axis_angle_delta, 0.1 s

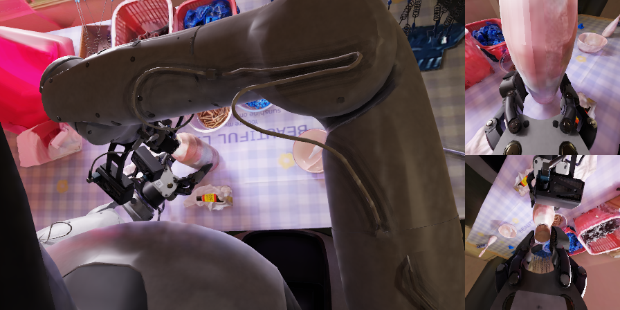R 285 124 208, 0 0 -100, 58 81 0, 30. L 285 124 61, 71 -67 -22, -68 -73 -1, 66. Camera 136 -181 861, 18 27 -95, 4 -96 -26

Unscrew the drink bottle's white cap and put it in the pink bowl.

right position: 0.1 0.0 1.6; rotation: 0.65 -0.73 0.20 0.3; gripper: 1.6
left position: -0.1 0.0 0.0; rotation: -0.54 0.82 0.20 0.2; gripper: 4.9
